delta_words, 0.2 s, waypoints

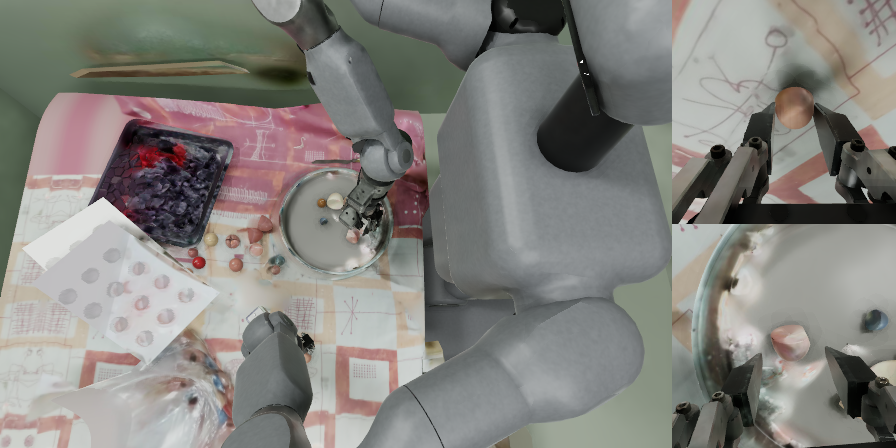R 53 993 286, -15 97 -21, -82 0 58, 51. L -75 1040 -36, 14 98 -14, 73 -1 68, 29. Camera 1064, 0 96 29, 100 0 0

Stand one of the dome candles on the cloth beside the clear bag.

R right 0 open 2 L down 4 near 1 tipnear 1 close 29
